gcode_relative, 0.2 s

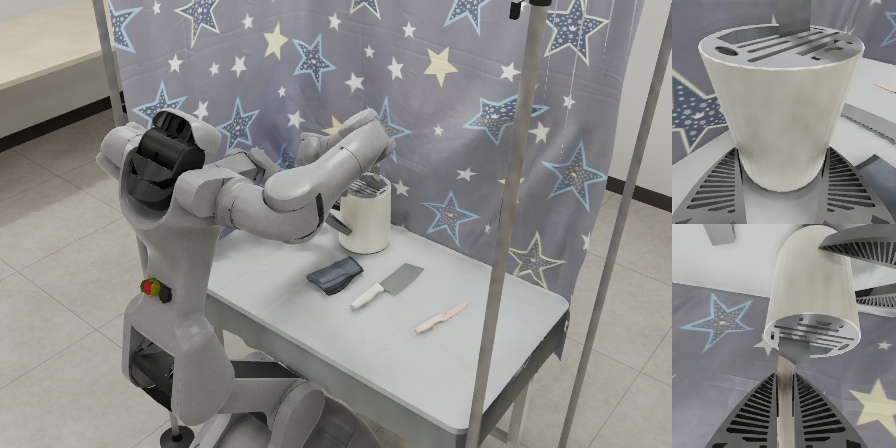R 720 99 272, 84 5 -54, -13 99 -11, 19. L 691 176 80, 56 -56 -62, -71 -70 0, 112. Camera -765 -996 1345, 63 53 -56, 64 -77 0

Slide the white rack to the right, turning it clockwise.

T1 G91 G1 X-0.2 Y-0.7 Z-6.9 A-0.4 B-0.1 C0.1 S13.9
T2 G91 G1 X0.0 Y0.0 Z0.0 A0.0 B0.0 C0.0 S111.2
